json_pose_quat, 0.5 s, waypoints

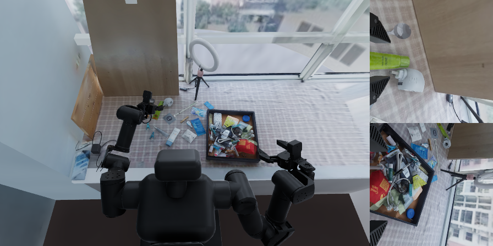R 268 -448 273, 75 31 -58, 38 -93 0, 108. L 659 150 69, 64 -21 -74, -32 -95 0, 57. Camera -135 -24 1211, 50 -1 -87, -2 -100 0
{"right": {"position": [0.268, -0.448, 0.273], "rotation": [0.089, -0.873, -0.169, -0.449], "gripper": 0.108}, "left": {"position": [0.659, 0.150, 0.069], "rotation": [0.057, 0.920, -0.152, 0.355], "gripper": 0.057}}

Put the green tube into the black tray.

{"right": {"gripper": 0.107}, "left": {"position": [0.674, 0.141, 0.021], "rotation": [0.061, 0.920, -0.160, 0.352], "gripper": 0.056}}
